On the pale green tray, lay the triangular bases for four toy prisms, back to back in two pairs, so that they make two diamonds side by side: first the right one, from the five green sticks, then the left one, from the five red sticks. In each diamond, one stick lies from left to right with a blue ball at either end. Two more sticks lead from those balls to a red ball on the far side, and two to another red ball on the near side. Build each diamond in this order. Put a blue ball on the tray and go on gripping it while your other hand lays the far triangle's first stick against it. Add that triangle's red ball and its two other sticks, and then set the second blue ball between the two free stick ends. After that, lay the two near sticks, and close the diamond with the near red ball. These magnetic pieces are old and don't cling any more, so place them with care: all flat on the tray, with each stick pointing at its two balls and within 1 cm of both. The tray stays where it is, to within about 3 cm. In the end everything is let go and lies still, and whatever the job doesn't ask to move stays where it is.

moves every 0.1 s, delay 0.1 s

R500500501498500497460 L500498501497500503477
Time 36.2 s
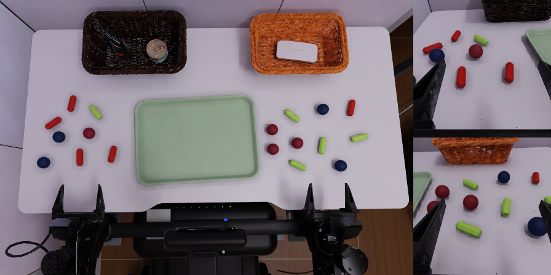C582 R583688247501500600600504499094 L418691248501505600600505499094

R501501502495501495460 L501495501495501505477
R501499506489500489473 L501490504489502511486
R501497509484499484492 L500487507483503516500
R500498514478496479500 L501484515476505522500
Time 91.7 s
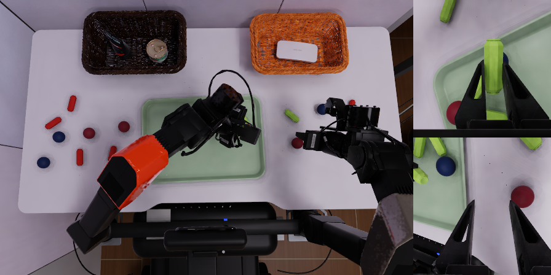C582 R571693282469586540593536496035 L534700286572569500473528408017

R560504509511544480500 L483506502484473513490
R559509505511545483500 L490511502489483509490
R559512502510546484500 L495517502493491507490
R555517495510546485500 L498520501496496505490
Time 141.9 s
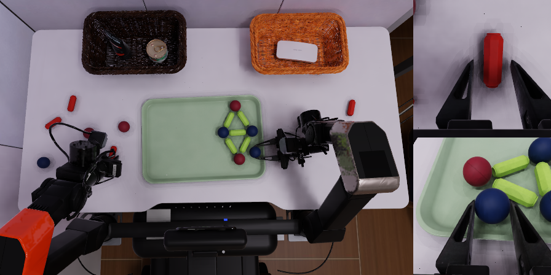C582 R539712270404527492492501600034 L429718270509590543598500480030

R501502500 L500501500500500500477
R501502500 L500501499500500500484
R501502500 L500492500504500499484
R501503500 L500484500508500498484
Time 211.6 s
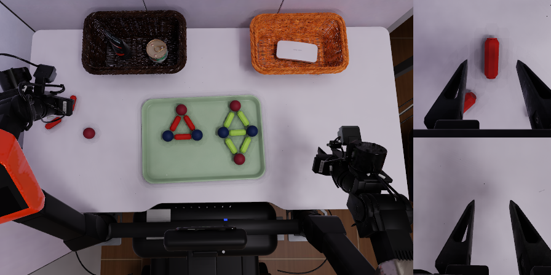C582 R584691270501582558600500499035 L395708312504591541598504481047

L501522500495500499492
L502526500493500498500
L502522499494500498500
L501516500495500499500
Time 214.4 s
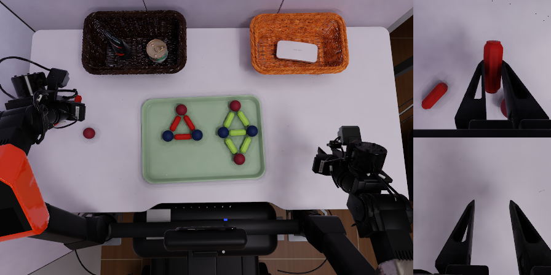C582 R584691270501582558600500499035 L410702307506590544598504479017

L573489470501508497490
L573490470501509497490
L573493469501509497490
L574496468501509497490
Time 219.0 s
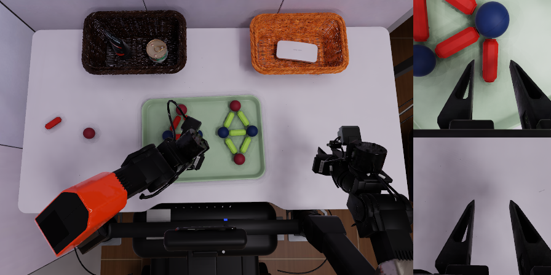C582 R584691270501582558600500499035 L490707275523591535589495454036

L467478508502503500500
L454487510499504503500
L438492514497504506500
L431492515497505507500
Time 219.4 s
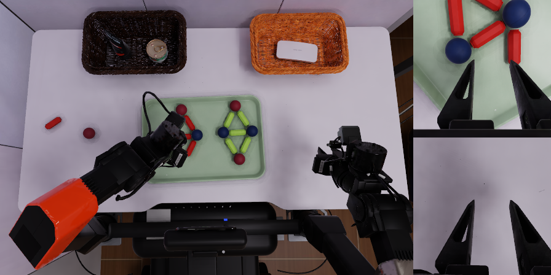C582 R584691270501582558600500499035 L478700278525591534585497447036

L426493516497504508500
L426494516497504508500
L426496516497504508500
L427498517497503508500
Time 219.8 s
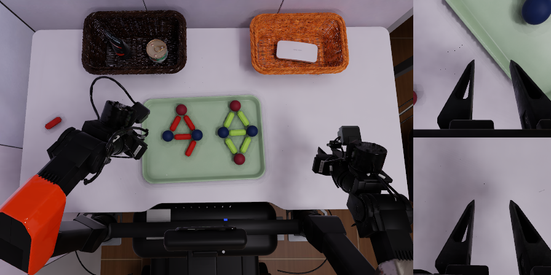C582 R584691270501582558600500499035 L450699283517595527577504437036

L427500516496503508500
L427503516496504508500
L427506516496504509500
L427507515495504509500
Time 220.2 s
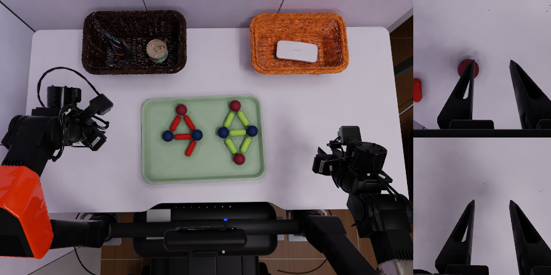C582 R584691270501582558600500499035 L422699288508597522569510429036

L428509515495504508500
L427511515495504508500
L436511512496503507500
L446511510496502506500
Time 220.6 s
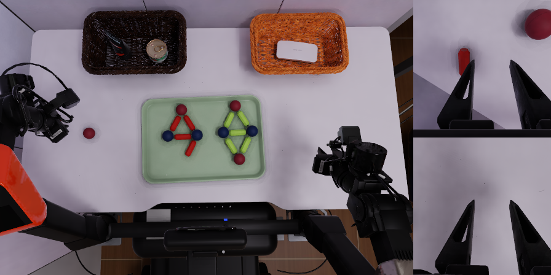C582 R584691270501582558600500499035 L395701294499599517560514422036

L464513507495502503500
L477516505495501501500
L490515502495500500500
L496513500496499499500
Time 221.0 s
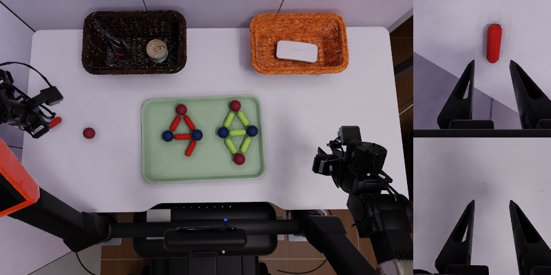C582 R584691270501582558600500499035 L382706296495599512557513419036

L499507500
L499503500
hold
hold
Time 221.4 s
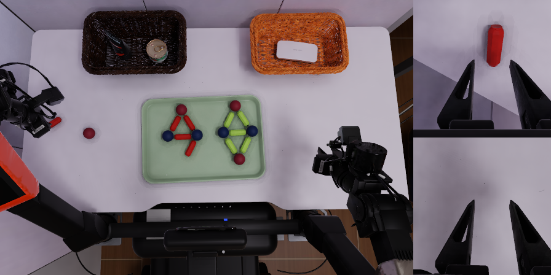C582 R584691270501582558600500499035 L381708296496599509558510419036

hold
L500506499498500500500
L501513499496500499500
L502522499494500498500
L502527499493501497500
L502522500494501498500
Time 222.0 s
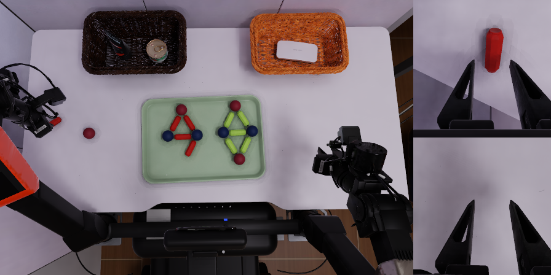C582 R584691270501582558600500499035 L381713296498600505558505419036

L501515500496500498500
L501507501
L501502501
hold
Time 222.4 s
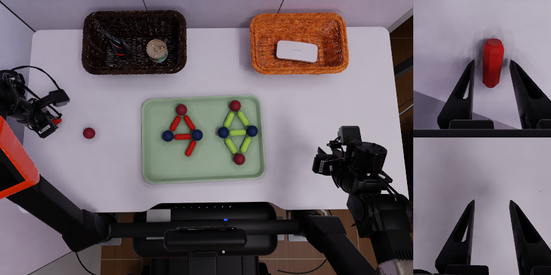C582 R584691270501582558600500499035 L381718296500600500558500419036

hold
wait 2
L501500501500501500465
L501500501500500500465
L501500501500500500478
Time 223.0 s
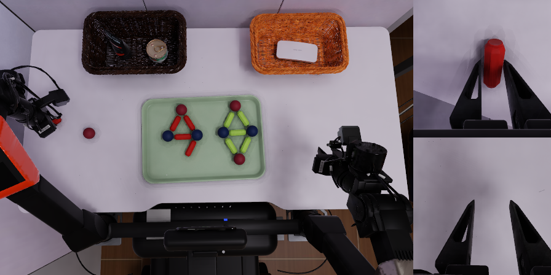C582 R584691270501582558600500499035 L381718296500600500558500419020

L501501500500501500484
L500493500502501501484
L500484500504500502484
L500471500507500504490
L500461501510500505490
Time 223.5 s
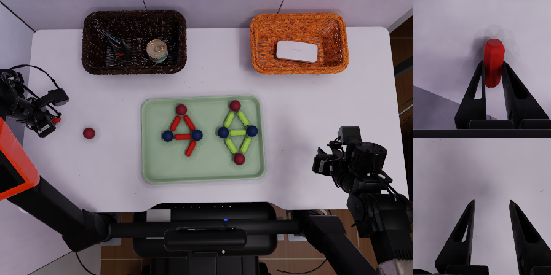C582 R584691270501582558600500499035 L381715296499600503558503418017

L509462498510504504490
L517467496509508504490
L535477491505517503490
L548485488503524502490
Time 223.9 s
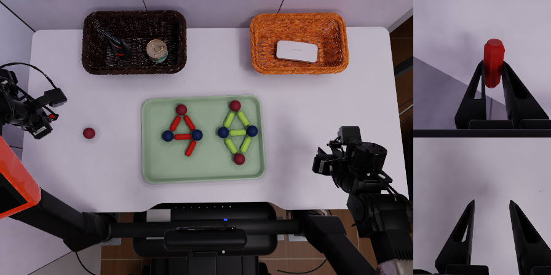C582 R584691270501582558600500499035 L386704295495599513551514415017

L563489484501530501490
L570489482501533502490
L574490481502535502490
L574491481502536502490
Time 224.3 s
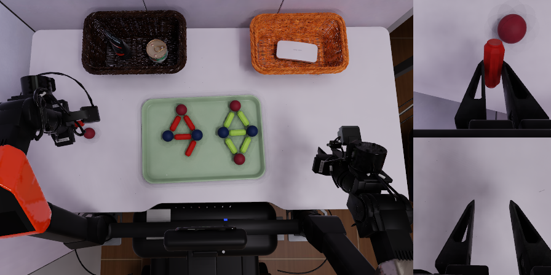C582 R584691270501582558600500499035 L410701290499599515513515402017

L574494481502536502490
L574497481501536501490
L574500480501536501490
L573502481501535502490
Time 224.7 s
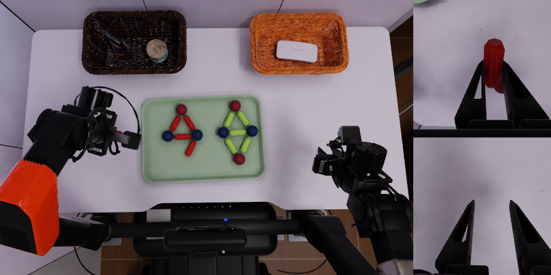C582 R584691270501582558600500499035 L439699284505599515465516408017

L573505481501535502490
L573508482500535502490
L562510485499529502490
L551511488499524502490
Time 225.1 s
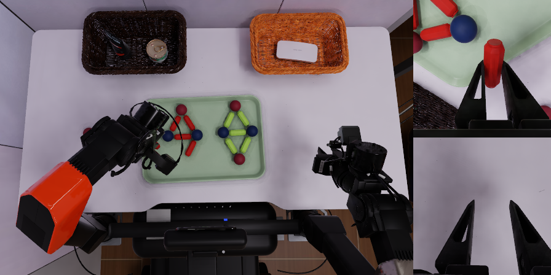C582 R584691270501582558600500499035 L467700277511599513427517434017

L532516491497515504490
L520519494496509505490
L508519498496504505490
L502516500497501504490
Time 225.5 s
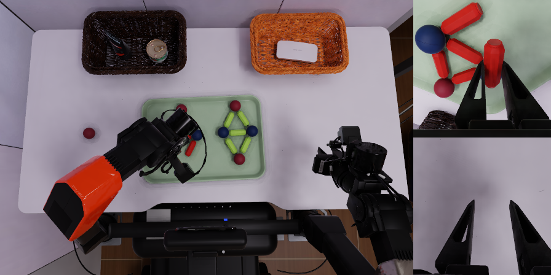C582 R584691270501582558600500499035 L479705274509599508415512448017

L500508500
L499503500
hold
hold
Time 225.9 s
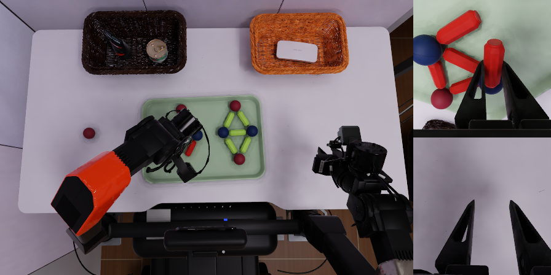C582 R584691270501582558600500499035 L479708274506600506415508449017

hold
L499505501
L499510501499500502490
L499516500497500504490
L499519500496500504490
L499518500496500504490
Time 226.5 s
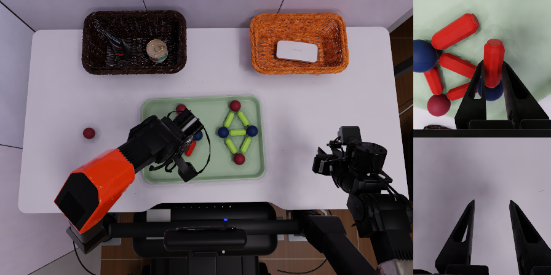C582 R584691270501582558600500499035 L479712274504600504414505449017

L499513501497500503490
L499509501498500502490
L500505501
L500502501
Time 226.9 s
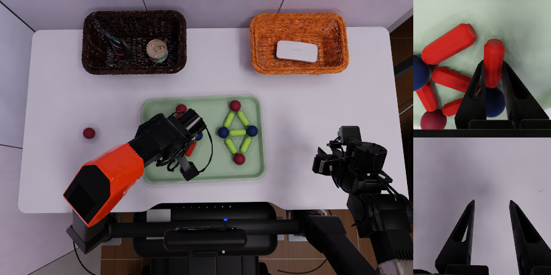C582 R584691270501582558600500499035 L479716274500600501414501449017

hold
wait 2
L499501500499500501538
L499501500499500501538
L500493501501500499530
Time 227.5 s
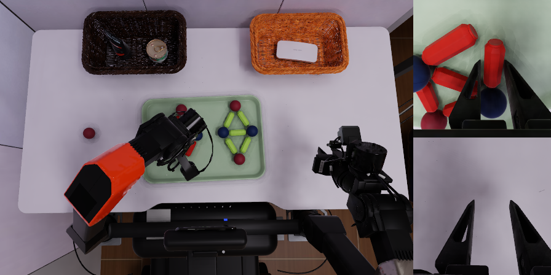C582 R584691270501582558600500499035 L479716274500600500414500449034

L500484501503500496511
L500471501506500493500
L500461501509499491500
L492461502508496491500
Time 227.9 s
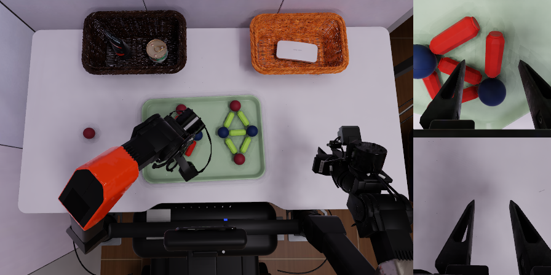C582 R584691270501582558600500499035 L479711274505600505414506449054

L484465503506494491500
L467476507502488493500
L454484510500482494500
L439490513497476494500
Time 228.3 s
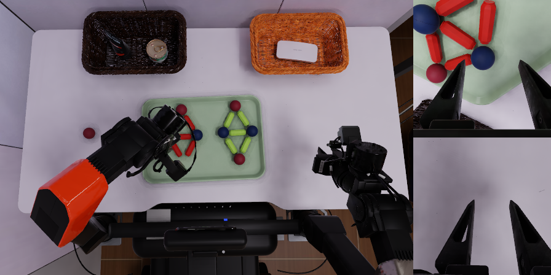C582 R584691270501582558600500499035 L471701276513599511421517441054

L432492514497474493500
L426495515497472493500
L426499514497472493500
L426504514496472494500
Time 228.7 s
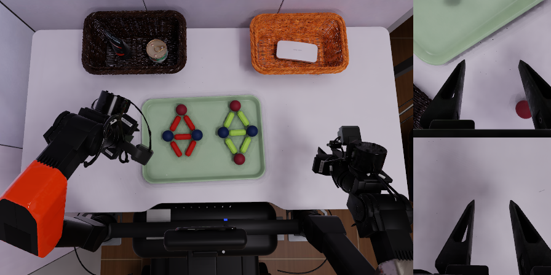C582 R584691270501582558600500499035 L446699281519598510447519417054

L427507514496472494500
L436510512496475495500
L445512510496479496500
L463514507495486496500
